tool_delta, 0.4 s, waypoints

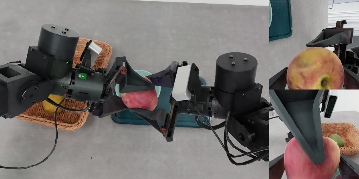R 12 428 258, -92 28 27, 28 1 96, 70. L 11 424 256, 91 42 6, 42 -91 -1, 72. Camera 608, 0 84 54, 100 0 0

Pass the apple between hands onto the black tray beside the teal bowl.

R500500500500500500459 L500500500500500500465
